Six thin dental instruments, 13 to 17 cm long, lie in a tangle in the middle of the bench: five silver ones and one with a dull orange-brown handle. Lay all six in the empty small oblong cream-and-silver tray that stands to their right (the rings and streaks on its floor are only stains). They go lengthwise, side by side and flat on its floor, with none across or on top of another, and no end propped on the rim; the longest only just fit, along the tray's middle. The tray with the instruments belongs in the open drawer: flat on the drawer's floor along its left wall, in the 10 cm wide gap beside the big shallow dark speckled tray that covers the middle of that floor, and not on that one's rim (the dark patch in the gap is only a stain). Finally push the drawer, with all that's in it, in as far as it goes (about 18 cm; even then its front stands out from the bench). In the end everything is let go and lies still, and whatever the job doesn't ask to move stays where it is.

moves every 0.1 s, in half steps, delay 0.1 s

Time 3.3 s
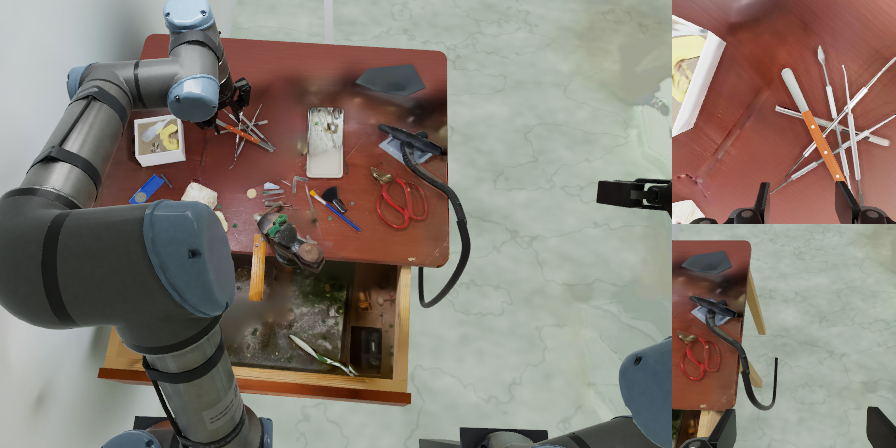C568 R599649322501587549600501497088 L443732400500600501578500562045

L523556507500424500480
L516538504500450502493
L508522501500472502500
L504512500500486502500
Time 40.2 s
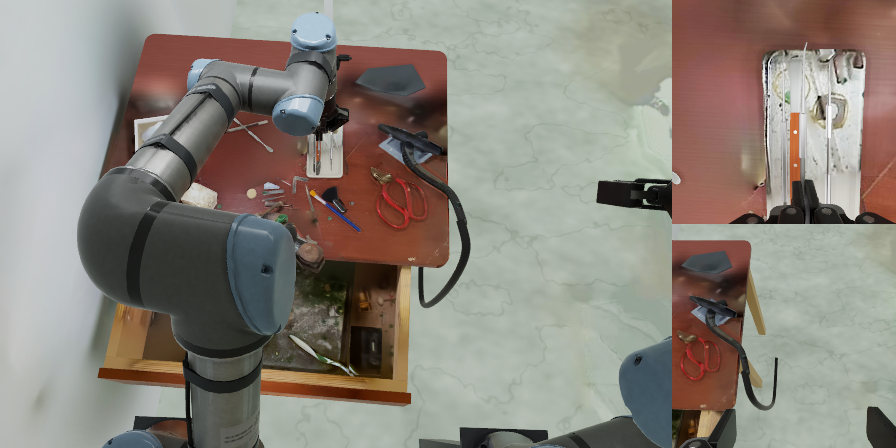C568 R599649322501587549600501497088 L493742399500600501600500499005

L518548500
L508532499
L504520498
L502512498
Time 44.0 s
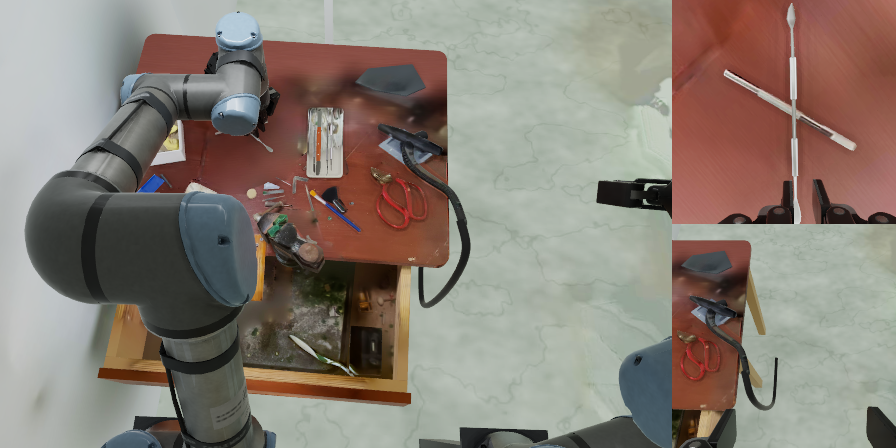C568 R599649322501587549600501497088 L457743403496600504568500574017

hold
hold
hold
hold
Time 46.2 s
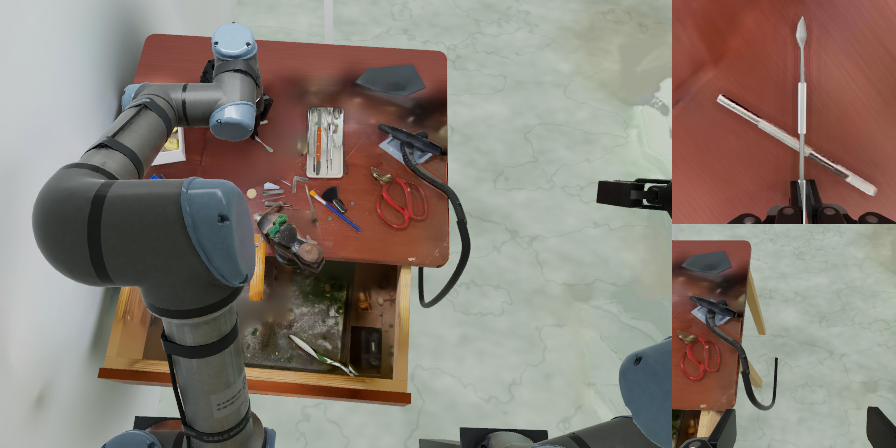C568 R599649322501587549600501497088 L453752406495600504566500575007

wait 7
L500480500500502500496
L500462500500506500496
L515430490498524498496
L529402477498540498496
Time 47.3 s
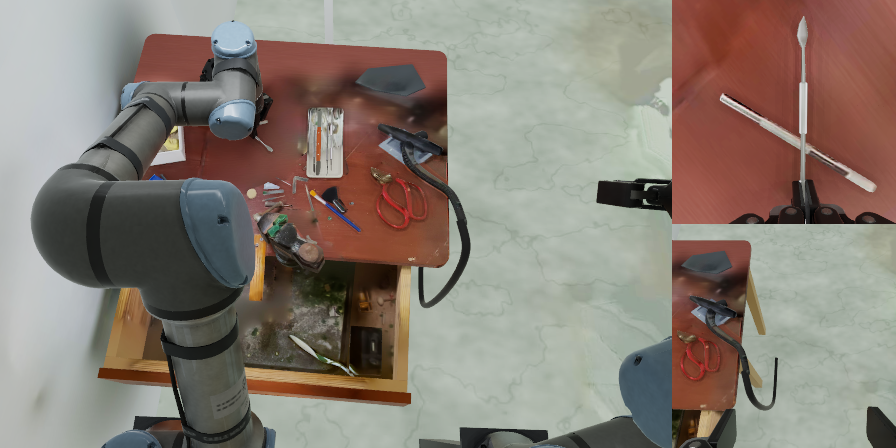C568 R599649322501587549600501497088 L453750406495600504567501574005

L560390450496558496496
L589384428494570495496
L609386408494578495496
L623390395493582495496
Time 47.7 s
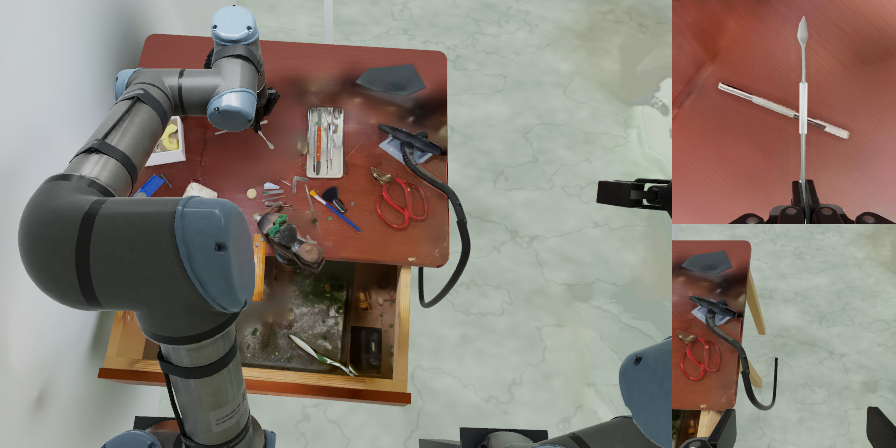C568 R599649322501587549600501497088 L458737402497600503581500559005

L614402400494574495496
L603414409494566497496
L574440436496548498496
L549462457496530500496
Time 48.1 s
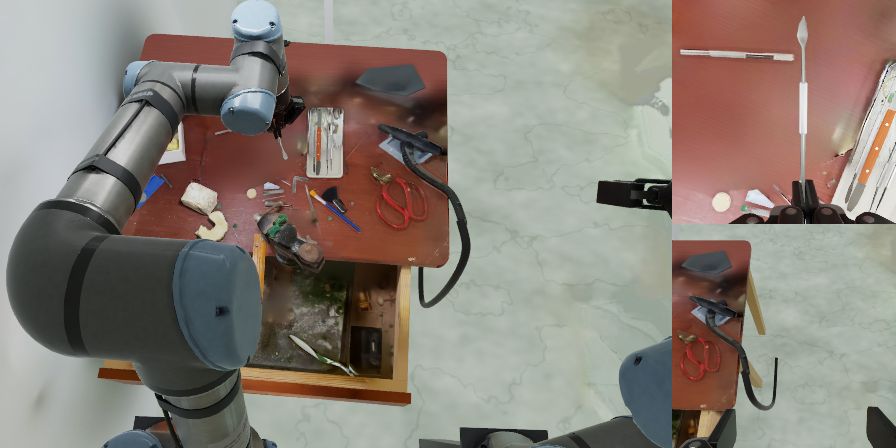C568 R599649322501587549600501497088 L472725390499600501595500531005

L527480477498518500496
L515490488498508500496
L509496495
L504496498
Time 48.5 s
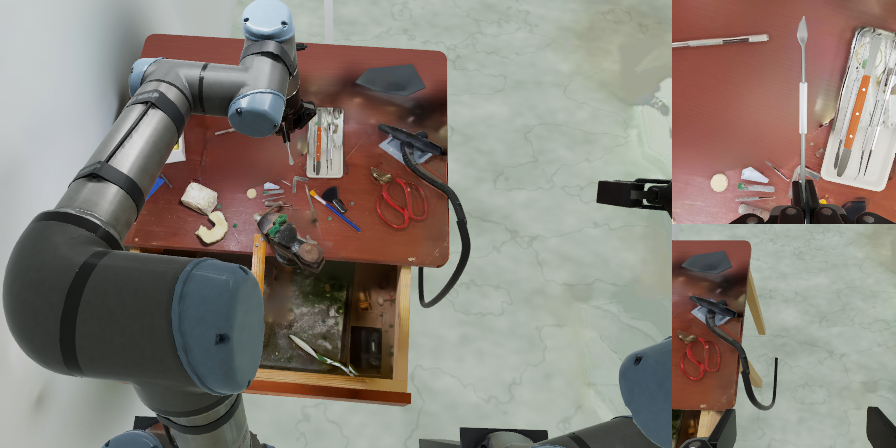C568 R599649322501587549600501497088 L476722386500600500598500522005

hold
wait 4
L521528510500508500496
L542556521500516500496
L576598539500528500496
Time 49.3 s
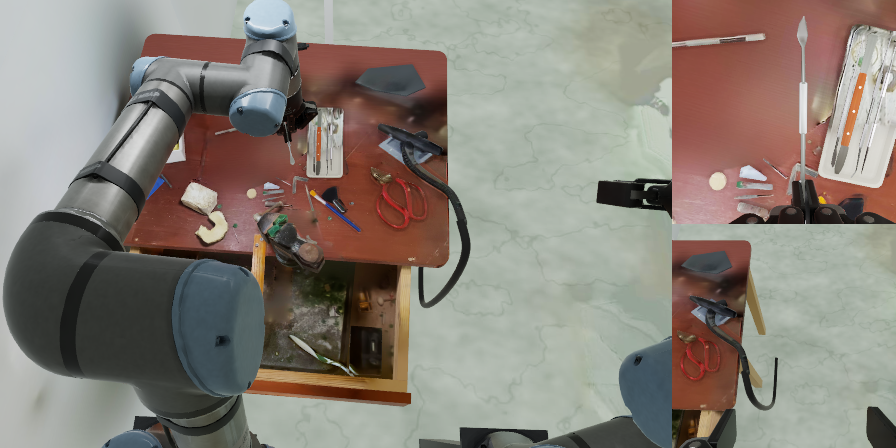C568 R599649322501587549600501497088 L477722386500600500598500520005

L601632550500538500496
L601642550500536500496
L594640545500534500496
L567620532500524500496
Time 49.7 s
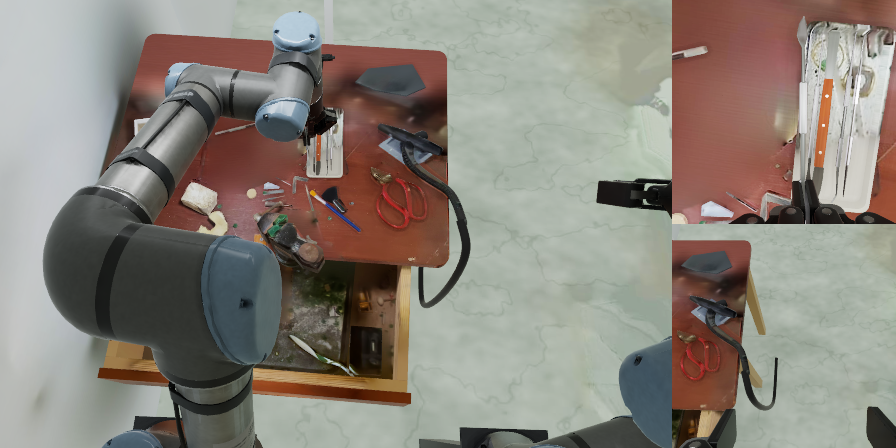C568 R599649322501587549600501497088 L487735391500600500600500508005

L542598519500516500496
L523566511500508500496
L511542505
L506526503
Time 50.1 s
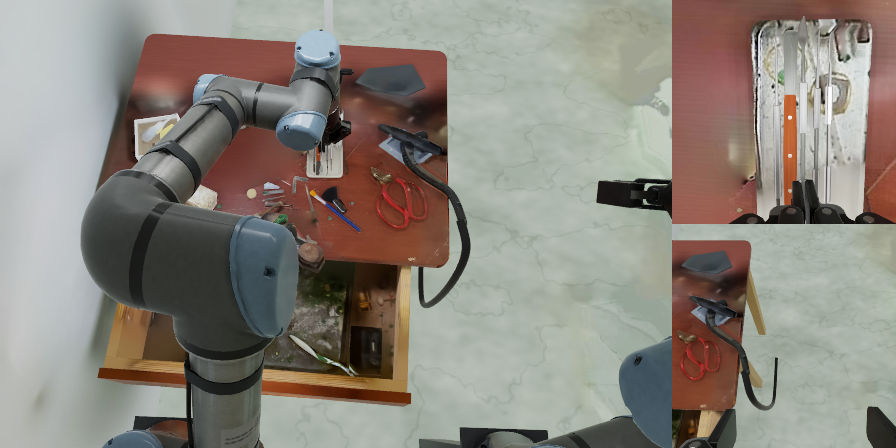C568 R599649322501587549600501497088 L493747395500600500600500500005

L502516500
L500510498
L500506498
L500504498
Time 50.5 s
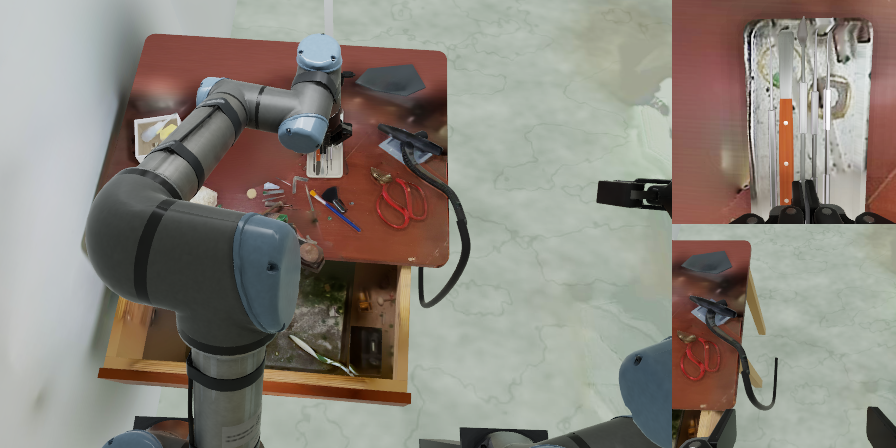C568 R599649322501587549600501497088 L494749395500600501600500499005

hold
hold
hold
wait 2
L498498500500500500514
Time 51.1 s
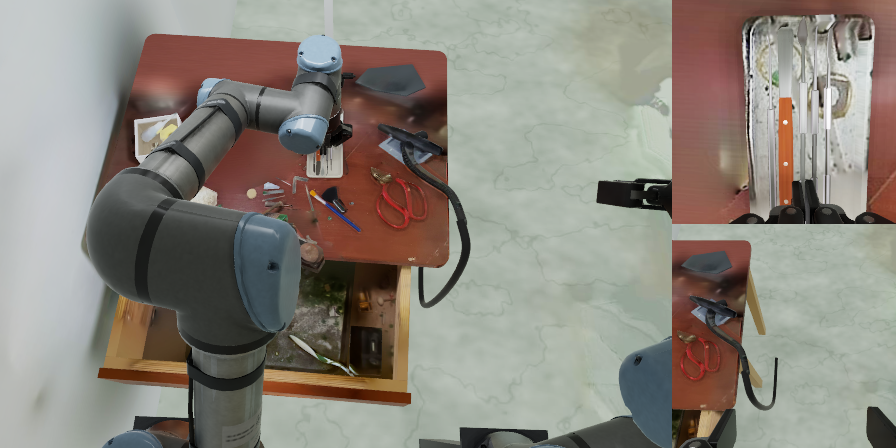C568 R599649322501587549600501497088 L494749395500600500600500499005

L498498500500500500506
L500498500500500500506
L500498500500500500506
hold
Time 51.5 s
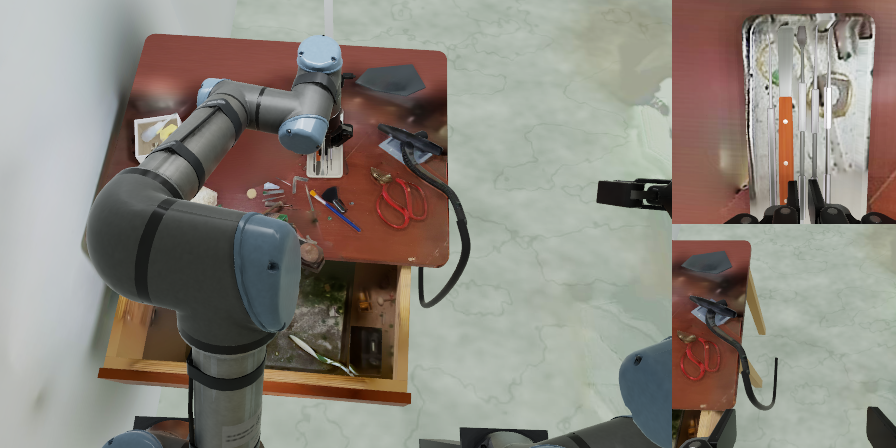C568 R599649322501587549600501497088 L494749395500600500600500499013

hold
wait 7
L492474503500510500500
L483448504500520500500
L446450516500550500500
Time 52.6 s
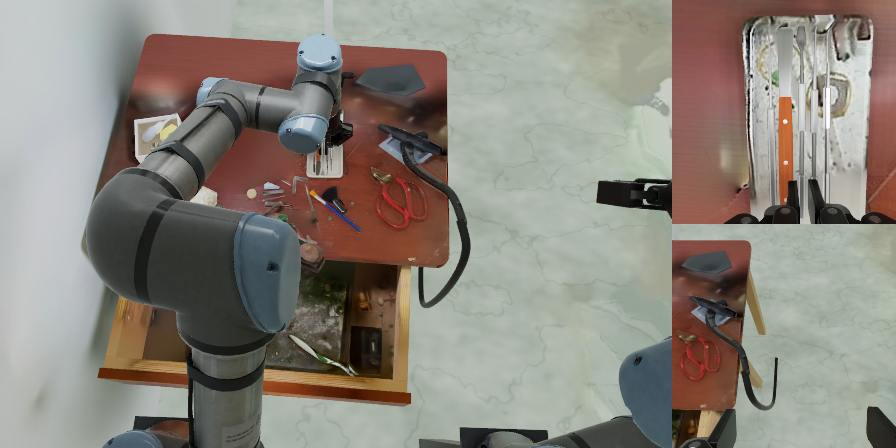C568 R599649322501587549600501497088 L494748395500600500600500498011

L410458528500576500500
L373476538500596500500
L344490547500610500500
L327498551500616500506
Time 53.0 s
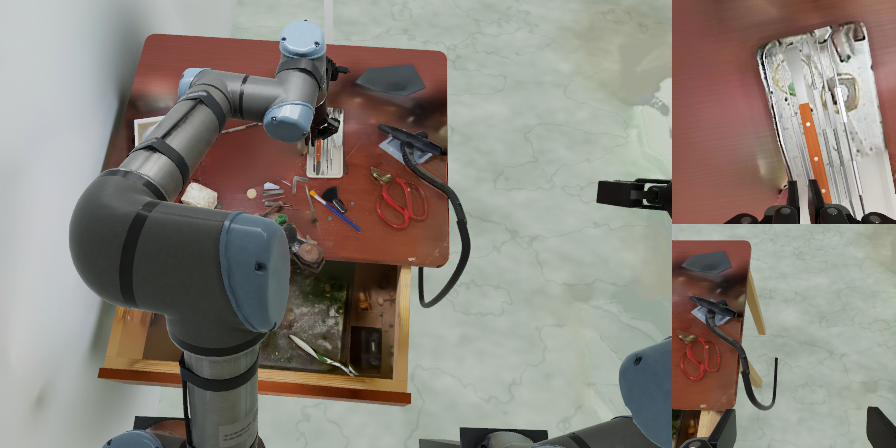C568 R599649322501587549600501497088 L485743398500600500596500471011

L317502554500620500506
L313504555498622502507
L311506555498622502506
L327510549498610502500
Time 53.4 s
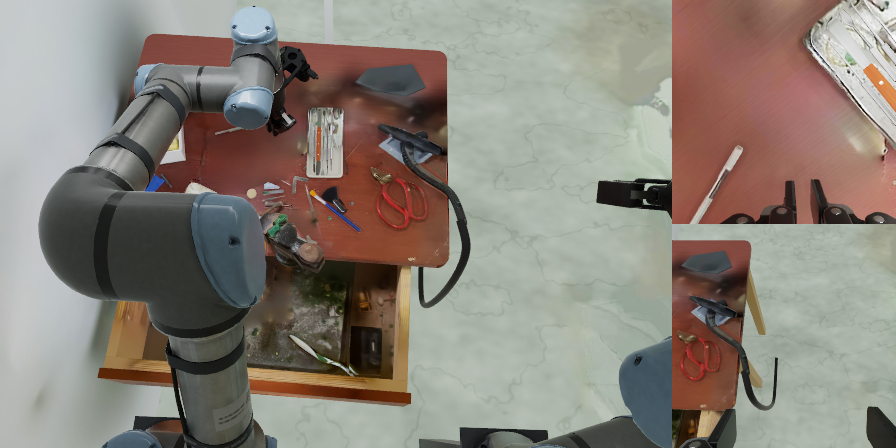C568 R599649322501587549600501497088 L464742404500600500571500429016

L346510543498598502500
L390508530498570500500
L428508518500546500500
L459506509500526500500
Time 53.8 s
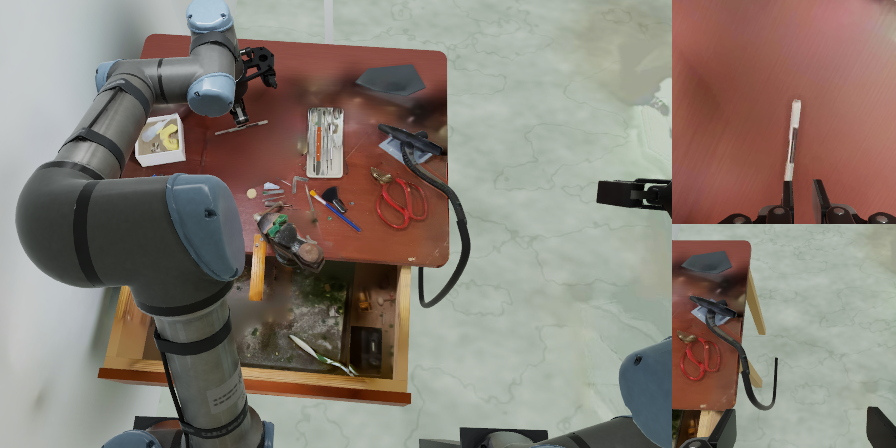C568 R599649322501587549600501497088 L446743410500600500536500407017

L479506504500512500500
L490506503
L496506502
L498506500
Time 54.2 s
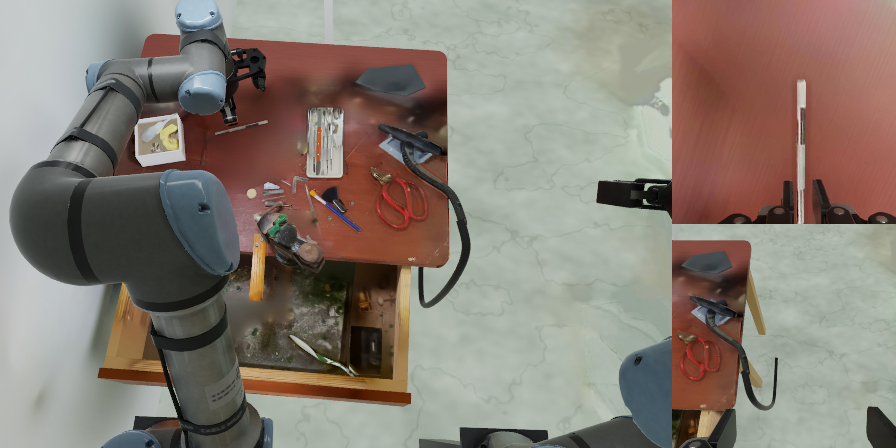C568 R599649322501587549600501497088 L442743411500600500529500404017

hold
hold
hold
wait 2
L514514502
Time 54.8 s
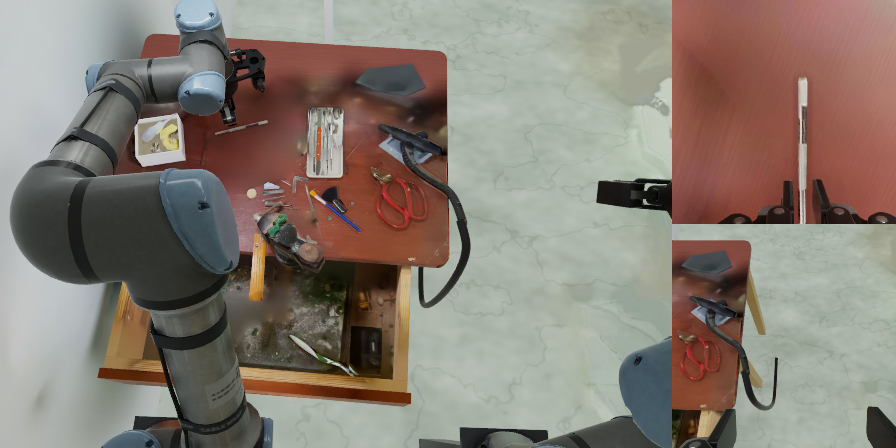C568 R599649322501587549600501497088 L442744411500600500529500404017

L528528505
L530536505500500498500
L530540505
L522538504
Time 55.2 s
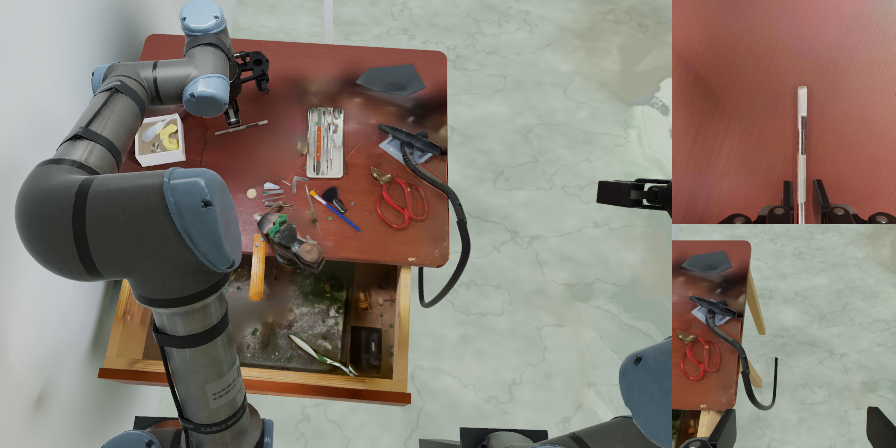C568 R599649322501587549600501497088 L444746411500600500529500404017

L514538504
L508528503
L504520500
L504510500
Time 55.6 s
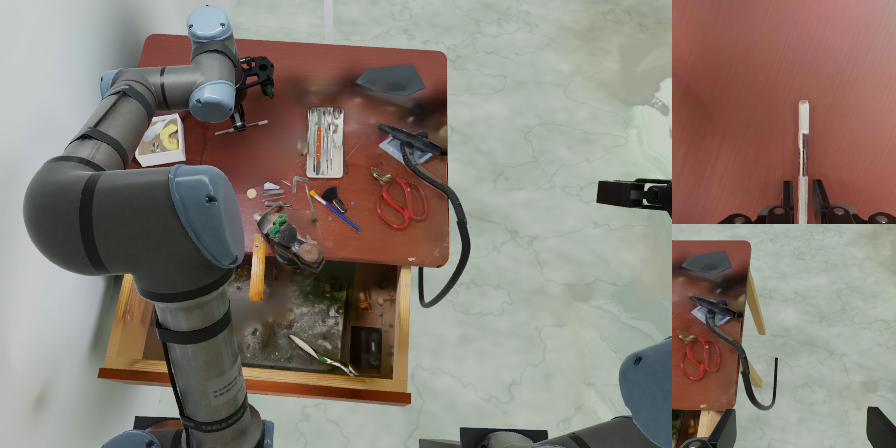C568 R599649322501587549600501497088 L446751412500600500529500404017

L502506500
hold
hold
L502500500500502500483
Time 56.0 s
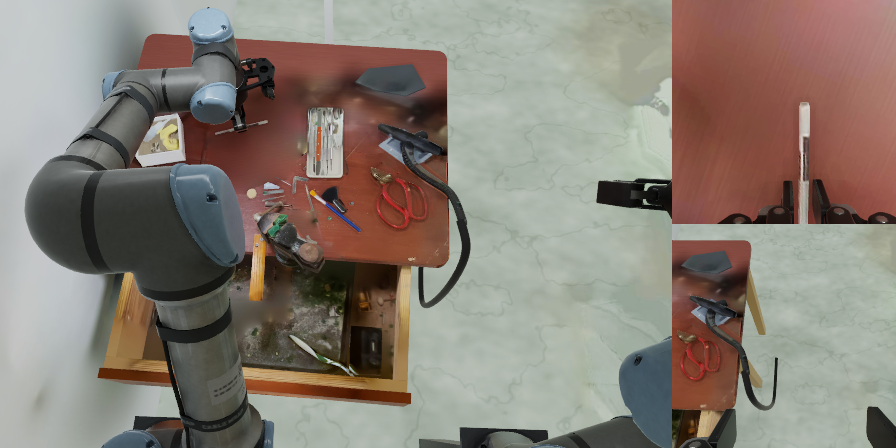C568 R599649322501587549600501497088 L446752412501600500529500404017

L502500500500502500483
L500500500500502500483
hold
L500498500500500500493
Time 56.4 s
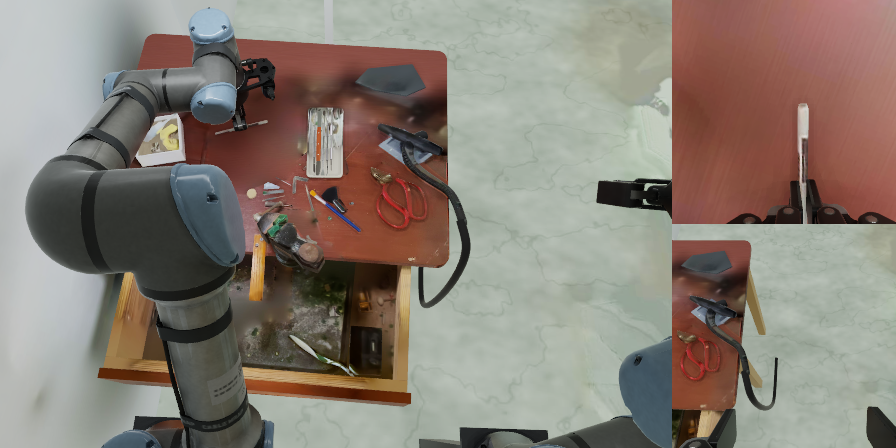C568 R599649322501587549600501497088 L446752412501600500528500404007

L500498500500500500494
L500498500500500500494
L500498500500500500495
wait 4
L500482500500496500495
L500464500500492500495
L515438496500468500495
L527418489500446500495
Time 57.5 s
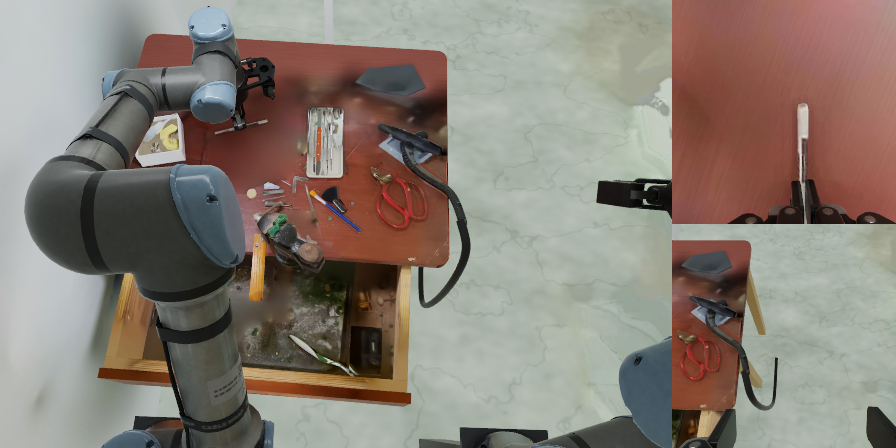C568 R599649322501587549600501497088 L446750412501600500530500404006

L563418475500422500495
L595424463500406500495
L620434451500396500495
L638442441500392500495
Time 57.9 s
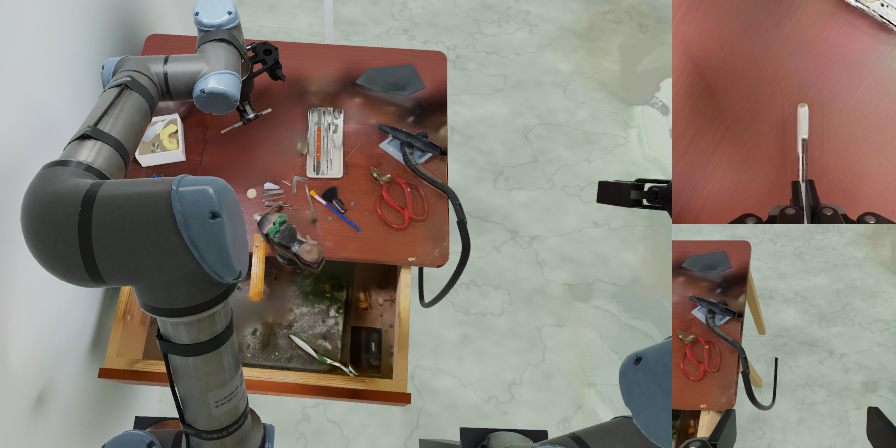C568 R599649322501587549600501497088 L452741409501600500555500416006

L631452443500400500495
L621458447500412500495
L585472461500436500495
L555482474500460500495
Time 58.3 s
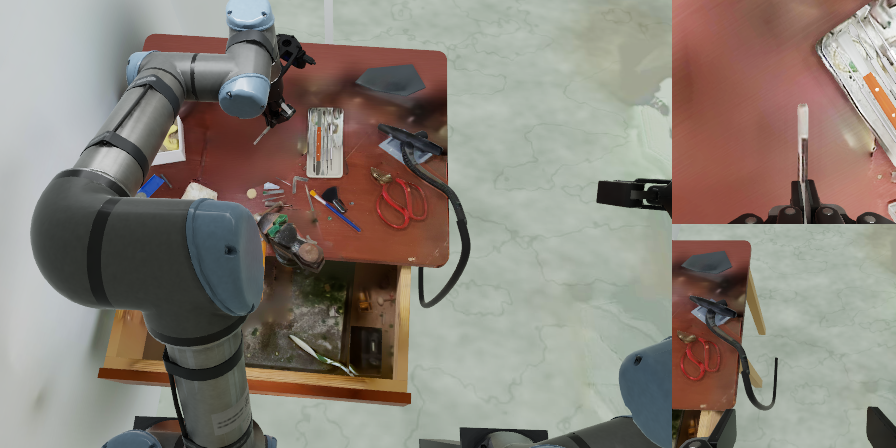C568 R599649322501587549600501497088 L468734403500600500584500446006

L530490485500478500495
L515496492500488500495
L506498497
hold
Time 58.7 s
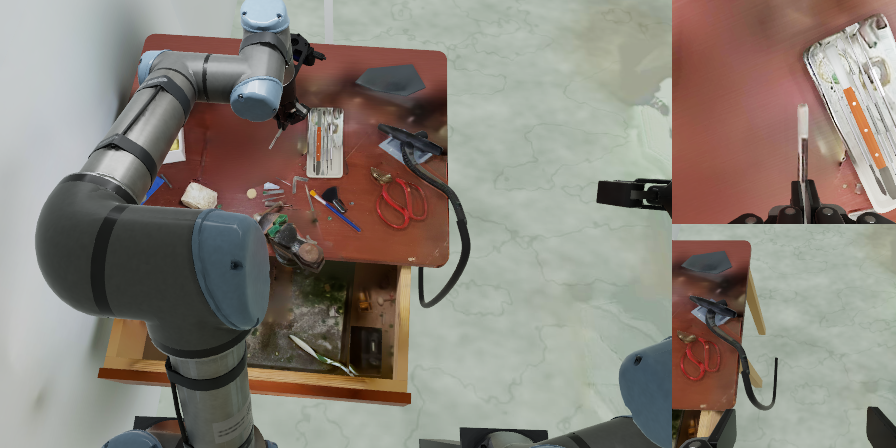C568 R599649322501587549600501497088 L473733401500600500590500457006

hold
hold
hold
hold
